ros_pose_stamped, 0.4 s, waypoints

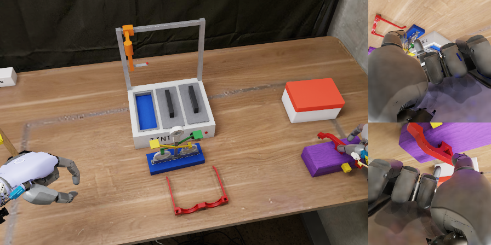R 450 -461 100, 35 7 -93, -42 90 -9, 28, tips -63 -141 230, -59 -178 231, -30 -142 132, -9 -145 128, 10 -152 121. L 429 261 191, -7 -41 -91, 98 -19 1, 18, tips -53 158 213, -52 184 214, -24 158 120, -4 160 116, 15 165 107. Camera 37 98 885, 59 -13 -79, -22 -98 0
right_pose: {position: {x: 0.4504, y: -0.4613, z: 0.1004}, orientation: {x: -0.218, y: 0.958, z: -0.004, w: 0.184}}
right_gripper: {position: 0.0284}
right_thumb: {thumb_x: -0.0630, thumb_y: -0.1410, thumb_z: 0.2302}
right_index: {index_x: -0.0589, index_y: -0.1777, index_z: 0.2306}
right_middle: {middle_x: -0.0301, middle_y: -0.1420, middle_z: 0.1320}
right_ring: {ring_x: -0.0094, ring_y: -0.1445, ring_z: 0.1283}
right_little: {little_x: 0.0098, little_y: -0.1516, little_z: 0.1206}
left_pose: {position: {x: 0.4285, y: 0.2606, z: 0.1908}, orientation: {x: 0.753, y: 0.622, z: -0.161, w: 0.140}}
left_gripper: {position: 0.0176}
left_thumb: {thumb_x: -0.0532, thumb_y: 0.1584, thumb_z: 0.2133}
left_index: {index_x: -0.0517, index_y: 0.1845, index_z: 0.2145}
left_middle: {middle_x: -0.0245, middle_y: 0.1576, middle_z: 0.1198}
left_ring: {ring_x: -0.0036, ring_y: 0.1596, ring_z: 0.1161}
left_little: {little_x: 0.0154, little_y: 0.1654, little_z: 0.1074}

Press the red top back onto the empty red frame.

right_pose: {position: {x: 0.4606, y: -0.4587, z: 0.0772}, orientation: {x: -0.199, y: 0.963, z: -0.002, w: 0.181}}
right_gripper: {position: 0.0000}
right_thumb: {thumb_x: -0.0575, thumb_y: -0.1513, thumb_z: 0.2263}
right_index: {index_x: -0.0552, index_y: -0.1683, index_z: 0.2273}
left_pose: {position: {x: 0.4285, y: 0.2606, z: 0.1907}, orientation: {x: 0.754, y: 0.622, z: -0.161, w: 0.139}}
left_gripper: {position: 0.0200}
left_thumb: {thumb_x: -0.0527, thumb_y: 0.1593, thumb_z: 0.2130}
left_index: {index_x: -0.0514, index_y: 0.1836, index_z: 0.2142}
left_middle: {middle_x: -0.0245, middle_y: 0.1577, middle_z: 0.1197}
left_ring: {ring_x: -0.0036, ring_y: 0.1597, ring_z: 0.1160}
